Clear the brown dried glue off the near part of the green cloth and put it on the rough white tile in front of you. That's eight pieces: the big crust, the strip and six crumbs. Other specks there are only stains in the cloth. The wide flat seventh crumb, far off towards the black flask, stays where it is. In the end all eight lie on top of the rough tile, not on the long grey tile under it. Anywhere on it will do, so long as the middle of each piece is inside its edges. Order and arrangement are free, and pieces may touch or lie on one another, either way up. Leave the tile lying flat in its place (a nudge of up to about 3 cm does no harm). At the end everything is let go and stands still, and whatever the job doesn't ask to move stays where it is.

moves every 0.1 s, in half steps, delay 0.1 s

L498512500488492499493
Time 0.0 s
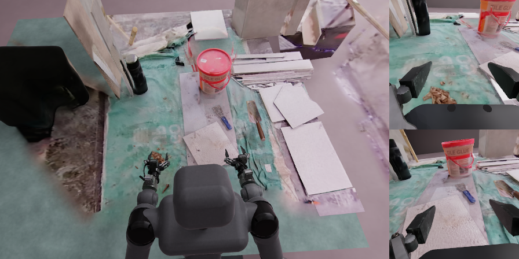C562 R545812388480528594598500521089e577787227 L439816383508529595600497493089e425789221

L496524498476482500493
L502514502476480498494
L506512502476480496500e505532544
L504514504476480496500e500536554
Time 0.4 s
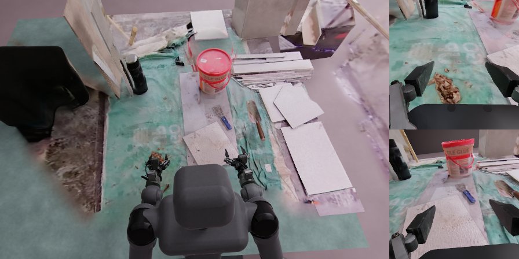C562 R545812388480528594598500521089e577787227 L437822382496546589600496507082e429794226

L506514504474484496500
L504514504476482494500
L502512506476484500500
L506518506476484496500e414510620
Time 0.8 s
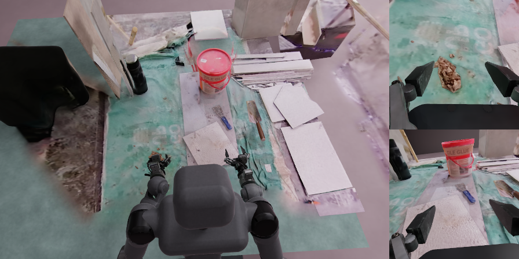C562 R545812388480528594598500521089e577787227 L436827381485564576597495523081e417799242

L503518508476484496500e455514609
L496520506476482494500
L496522506475482492500
L498524504475480490500e530522562
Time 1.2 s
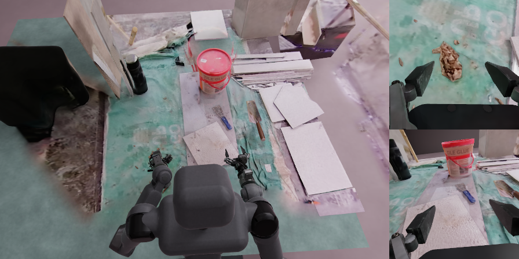C562 R545812388480528594598500521089e577787227 L437832380480578559593496537081e409802261

L494526506485484487500e534518532
L494518504493492492500
L492506501
hold
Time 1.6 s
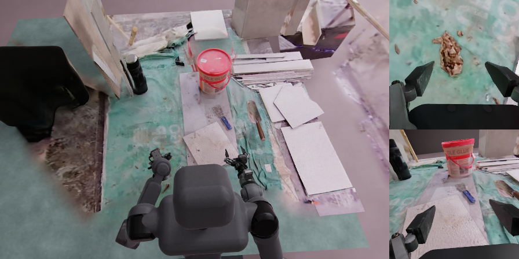C562 R545812388480528594598500521089e577787227 L436836381481584550589493545081e413805268

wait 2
L500516500498502494500
L502532500495504486500
L492540499489504485500e443476510
L490536499487502487500e437472522
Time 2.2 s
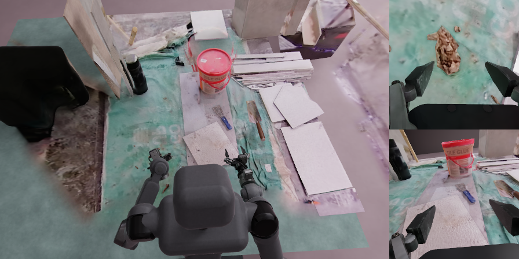C562 R545812388480528594598500521089e577787227 L438840381489587548589488543081e411804267

L488524503489502493500
L498516500494502496500
L494512502492498495500e460478527
L496514500487496493500e449472540
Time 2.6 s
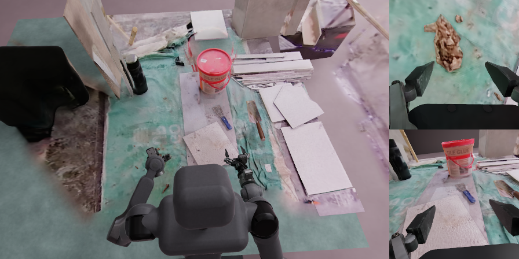C562 R545812388480528594598500521089e577787227 L438845380496591541589485543081e403801271

L486514503486498497500
L496512500490500497500
L494510502488488499500e461472545
L496510500482478497500e414426586
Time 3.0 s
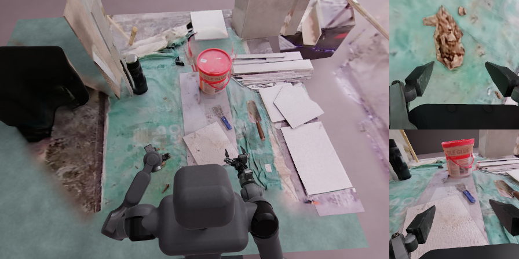C562 R545812388480528594598500521089e577787227 L437848380498594533587485547081e396795279

L488508505486472507500
L484506503489468515500
L496506496489470515500e441372636
L484500505489470519500e467374635
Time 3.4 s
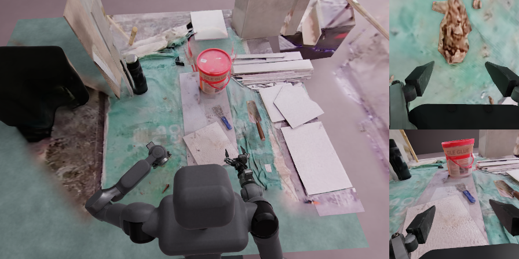C562 R545812388480528594598500521089e577787227 L438849379490597521573493567081e381778299

L484498507495484512500
L487498509500498506500
L494502498
L494500500
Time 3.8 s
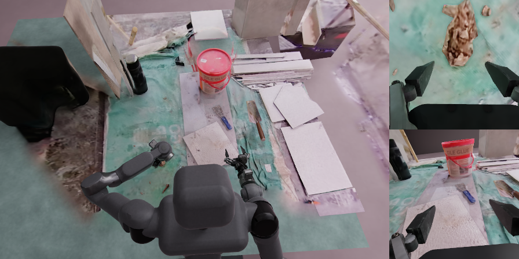C562 R545812388480528594598500521089e577787227 L437849380482597516567500574081e377764314

L496500500
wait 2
L494506502
L492510507
L490512505e495478514
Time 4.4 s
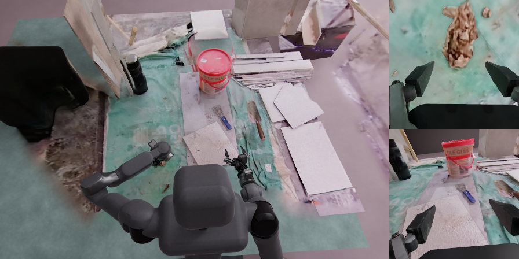C562 R545812388480528594598500521089e577787227 L436850380482597517567499574081e377764314

L492512503e493470518
L488506507
L492508507
L494512504
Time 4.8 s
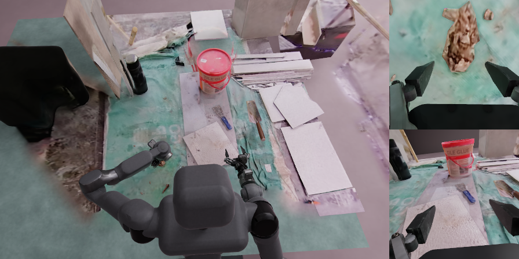C562 R545812388480528594598500521089e577787227 L434852381482597516567500575081e376760316

L494514504e497478516
L494514502e497472518
L486510507
L490512507
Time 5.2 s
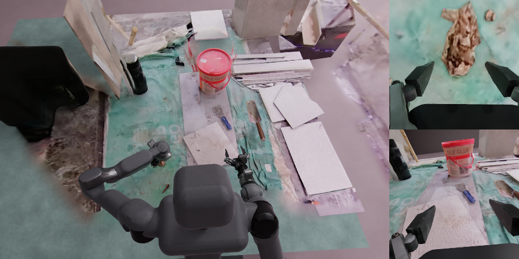C562 R545812388480528594598500521089e577787227 L433854382482597516567499574081e376757318

L494510502
L498510500e501484514
L500514500e501480518
L494512506
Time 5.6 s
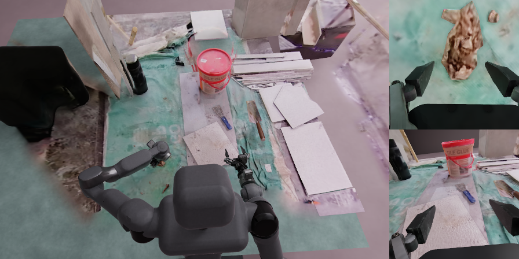C562 R545812388480528594598500521089e577787227 L432856383482597516566500575081e376756319

L498512504
L502514502
L502516498
L504514496e503488514
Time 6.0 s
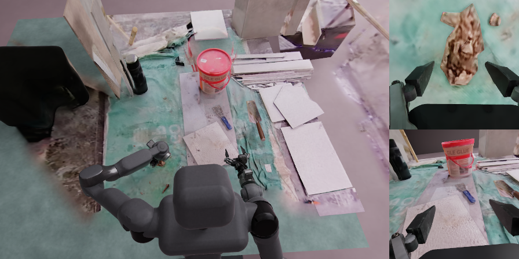C562 R545812388480528594598500521089e577787227 L431859384482597517566500575081e376755320

L504510498e503484516
L500504504
L502506502
L504506500
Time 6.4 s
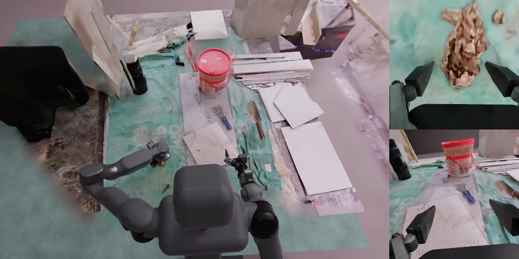C562 R545812388480528594598500521089e577787227 L431861384482597516566500575081e376753322

L504508500
L504508498e505492512
L504508498e505490512
L502508498
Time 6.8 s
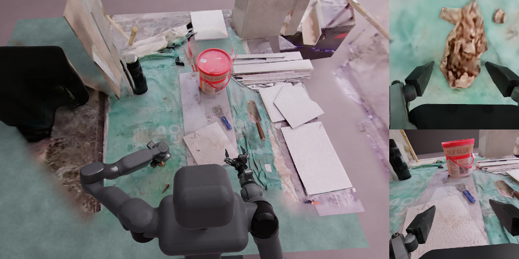C562 R545812388480528594598500521089e577787227 L431861384482597516566500575081e377752323

L500500500
hold
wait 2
L500502500500500500494
L500502500500500500494
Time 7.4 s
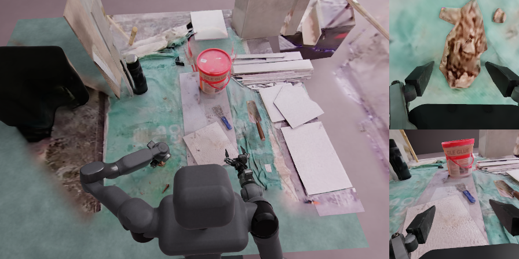C562 R545812388480528594598500521089e577787227 L431861384482597516567500575081e377752323

L500502500500500500489
L500502500500500500489
L502500498500500500489
L502498496500500500489
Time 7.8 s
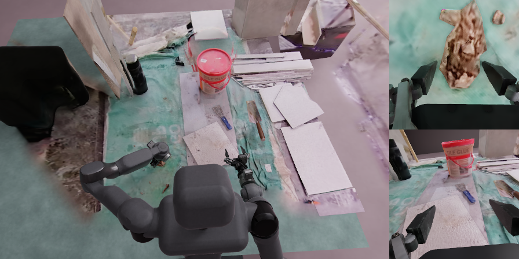C562 R545812388480528594598500521089e577787227 L431861384482597516566500575071e377751323

L502500496500500500489
L502500498500500500489
L502500498500500500494
L502500498500500500494
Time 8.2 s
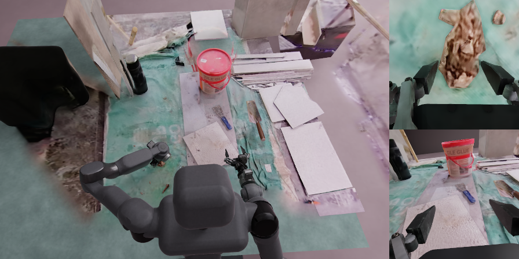C562 R545812388480528594598500521089e577787227 L431861384482597516566500575069e377751323

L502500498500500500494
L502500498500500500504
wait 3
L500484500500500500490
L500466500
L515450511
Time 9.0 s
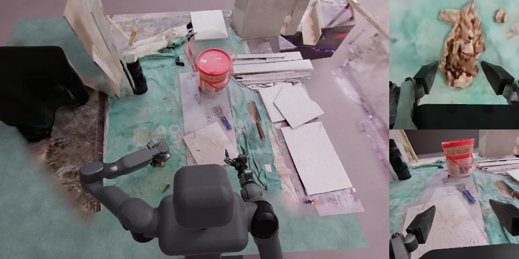C562 R545812388480528594598500521089e577787227 L431859383481597516566501575069e377751323

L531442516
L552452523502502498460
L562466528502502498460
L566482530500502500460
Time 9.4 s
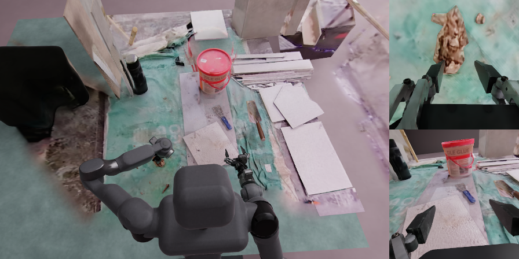C562 R545812388480528594598500521089e577787227 L438850385482597516566500575040e378749326

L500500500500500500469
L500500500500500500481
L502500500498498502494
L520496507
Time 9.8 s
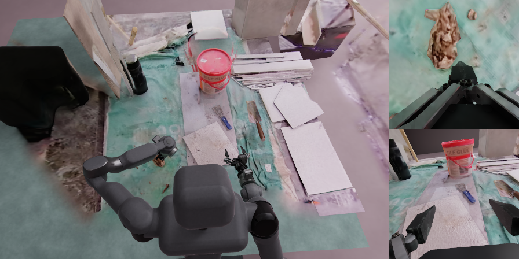C562 R545812388480528594598500521089e577787227 L442849386481597515567501575000e381749330

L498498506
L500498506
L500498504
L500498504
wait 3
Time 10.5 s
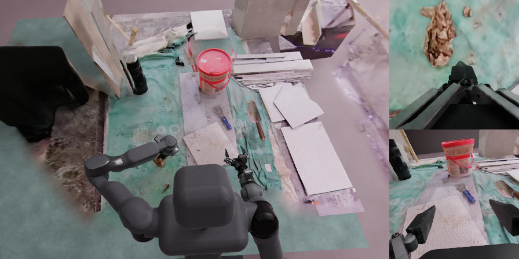C562 R545812388480528594598500521089e577787227 L443849387481597515567501575000e381749330

hold
L487496493500500500540
L473494484500498500540
L467502480502496500540
L475510482502496498540
L481516479500496498540e485486489
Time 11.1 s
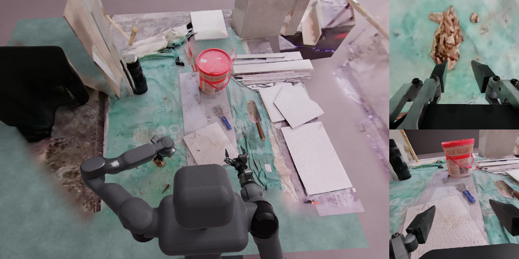C562 R545812388480528594598500521089e577787227 L438848385481597516565500576045e378748327

L481514483498496500530e490482495
L485506491500498502515
L490508495
L491512493
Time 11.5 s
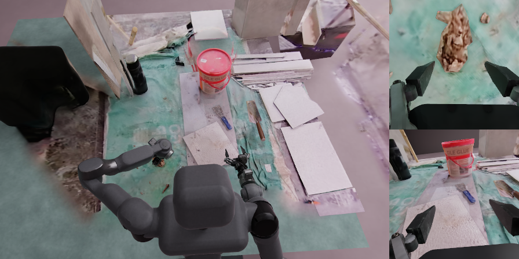C562 R545812388480528594598500521089e577787227 L436850383481597516563499577081e377746326

L491516491
L489516491
L489516493
L492510495
